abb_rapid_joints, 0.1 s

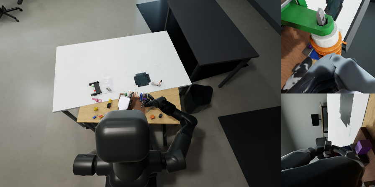R joints -49 -36 47 -9 155 -26 -68, 510 -113 96, 91 39 -12, -12 0 -99, 11, tips -22 110 162, -23 143 179, -27 98 112, -46 102 113, -63 103 107. L joints -17 2 -22 1 84 5 19, 483 -2 115, 54 -72 -43, 48 -16 86, 66, tips 47 96 160, 49 182 162, 42 111 102, 62 113 95, 77 117 89. Camera -27 -37 1125, 47 -3 -88, -4 -100 2
T_ROB_R: MoveAbsJ [-48.5,-36.1,47.4,-9.4,154.8,-25.9,-67.9], vmax, fine, tool0;
T_ROB_R: g_MoveTo 11.2;
T_ROB_R: Set_thumb [-21.9,110.3,162.0];
T_ROB_R: Set_index [-23.0,143.3,179.0];
T_ROB_R: Set_middle [-27.0,97.6,111.9];
T_ROB_R: Set_ring [-46.4,102.4,113.5];
T_ROB_R: Set_little [-63.5,102.8,107.1];
T_ROB_L: MoveAbsJ [-16.8,1.8,-22.2,1.2,84.2,4.6,18.8], vmax, fine, tool0;
T_ROB_L: g_MoveTo 65.7;
T_ROB_L: Set_thumb [47.4,96.2,159.7];
T_ROB_L: Set_index [49.0,181.8,161.9];
T_ROB_L: Set_middle [42.0,110.9,102.5];
T_ROB_L: Set_ring [61.7,112.8,95.1];
T_ROB_L: Set_little [77.4,117.1,89.0];

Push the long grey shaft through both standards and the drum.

T_ROB_R: MoveAbsJ [-48.0,-36.2,48.1,-9.6,153.2,-25.2,-65.7], vmax, fine, tool0;
T_ROB_R: g_MoveTo 0.0;
T_ROB_R: Set_thumb [-21.8,110.0,162.2];
T_ROB_R: Set_index [-22.9,142.7,178.8];
T_ROB_L: g_MoveTo 71.3;
T_ROB_L: Set_thumb [47.4,97.0,159.7];
T_ROB_L: Set_index [49.0,181.6,161.9];
T_ROB_L: Set_ring [61.6,112.9,95.0];
